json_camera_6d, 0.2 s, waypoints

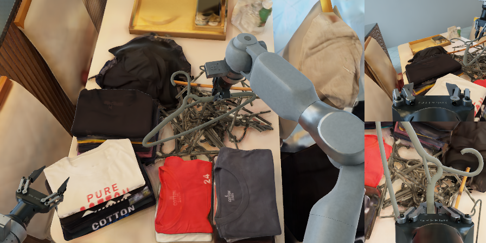R 109 -81 1196, -19 33 92, -20 -93 29, 18. L -348 142 956, 28 -57 77, 91 41 -3, 73. Camera 1227, 0 -46 -89
{"right": {"position": [0.109, -0.081, 1.196], "rotation": [-0.961, 0.132, -0.243, -0.203, -0.935, 0.292], "gripper": 0.018}, "left": {"position": [-0.348, 0.142, 0.956], "rotation": [0.298, -0.715, -0.632, 0.913, 0.408, -0.031], "gripper": 0.073}}

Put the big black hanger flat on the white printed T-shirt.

{"right": {"position": [-0.005, -0.057, 1.132], "rotation": [-0.946, 0.176, -0.272, -0.239, -0.946, 0.221], "gripper": 0.000}, "left": {"position": [-0.319, 0.109, 0.972], "rotation": [0.375, -0.713, -0.593, 0.864, 0.501, -0.056], "gripper": 0.059}}
